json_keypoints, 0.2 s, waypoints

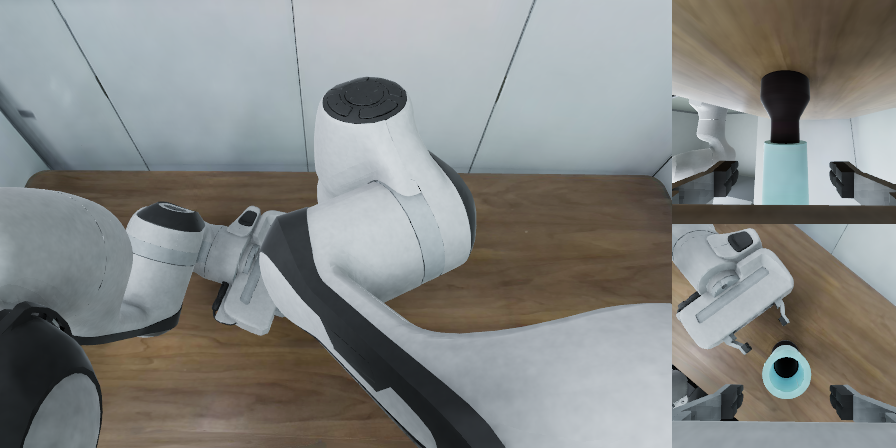R 431 -17 220, 1 0 -100, 64 -77 1, 77. L 448 51 110, -24 -96 -18, 97 -24 0, 78. Camera 149 0 747, 54 2 -84, 2 -100 -1
{"right": {"points": [430.5, -16.6, 340.2, 400.1, 20.3, 219.9, 462.6, -54.3, 220.5]}, "left": {"points": [476.5, 166.0, 131.1, 495.7, 39.6, 109.8, 400.5, 63.1, 109.8]}}

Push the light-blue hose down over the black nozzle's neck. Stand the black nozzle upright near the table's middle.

{"done": true}
